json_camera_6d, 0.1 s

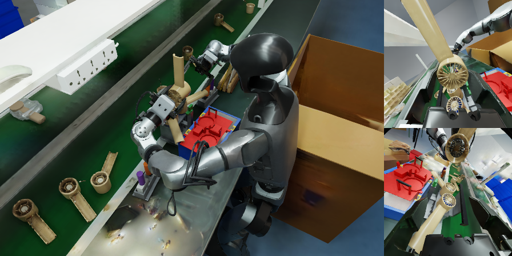R 3 -168 968, -48 80 -36, -83 -55 -12, 81. L -48 -105 829, 57 -69 44, 74 66 7, 55. Camera 801, 0 -67 -74
{"right": {"position": [0.003, -0.168, 0.968], "rotation": [0.290, -0.239, -0.927, -0.830, -0.545, -0.119], "gripper": 0.081}, "left": {"position": [-0.048, -0.105, 0.829], "rotation": [0.340, -0.281, -0.897, 0.745, 0.663, 0.074], "gripper": 0.055}}

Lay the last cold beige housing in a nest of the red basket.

{"right": {"position": [-0.005, -0.165, 0.938], "rotation": [0.367, -0.404, -0.838, -0.804, -0.591, -0.067], "gripper": 0.082}, "left": {"position": [-0.048, -0.105, 0.829], "rotation": [0.339, -0.280, -0.898, 0.744, 0.664, 0.074], "gripper": 0.014}}
